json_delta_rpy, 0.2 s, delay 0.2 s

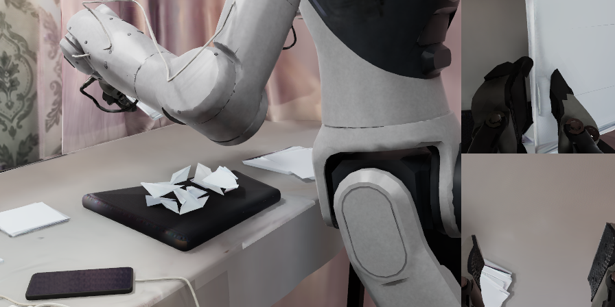R 475 -344 165, 33 23 -91, 26 -95 -14, 88. L 424 156 203, 43 -71 -56, -36 -70 62, 12. Camera -445 994 451, 57 -77 -30, -80 -60 0

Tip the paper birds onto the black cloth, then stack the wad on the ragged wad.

{"left": {"position": {"x": -12.5, "y": -26.7, "z": -2.1}, "rotation": {"roll": 0.4, "pitch": 3.9, "yaw": -0.7}, "grip": 0.00}}
